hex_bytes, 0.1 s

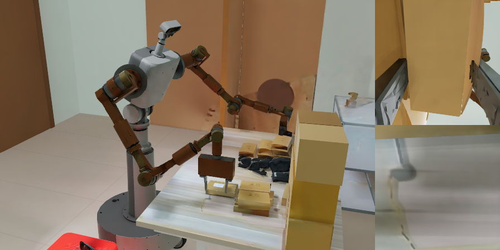R 127 831 1453, 0 100 0, 95 0 -32, 84. L 543 803 1978, -32 7 -95, -3 -100 -7, 38. Base. Camera 892, 0 34 94, 100 0 0

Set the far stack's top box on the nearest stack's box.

8008008008008008000007F281D80E8008008008E8800800800
